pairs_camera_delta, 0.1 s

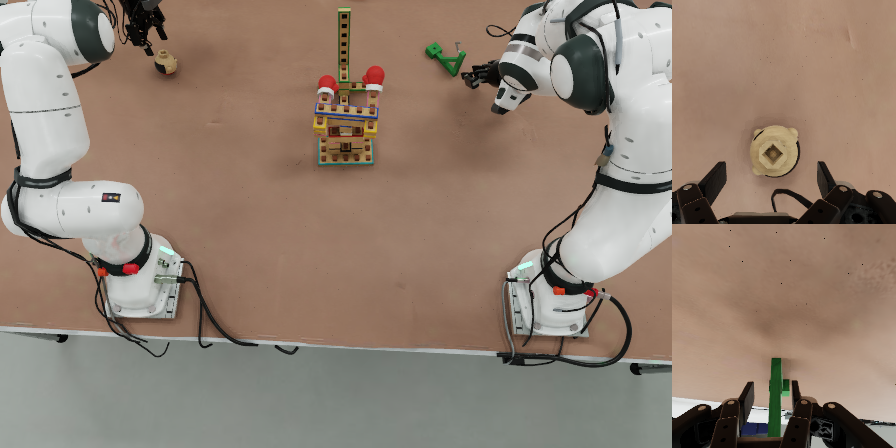R 403 -455 1322, -41 -33 85, -83 53 -19, 41. L -540 -535 1336, 18 64 75, -23 77 -60, 89. Camera 1138, -1 -36 -93

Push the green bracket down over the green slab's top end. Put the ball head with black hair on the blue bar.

R: position x=-9 y=-7 z=+17 rotation rx=-0.1 ry=+0.1 rz=+0.0 grip=+1 | L: position x=+1 y=+7 z=+8 rotation rx=+1.5 ry=-2.2 rz=+1.9
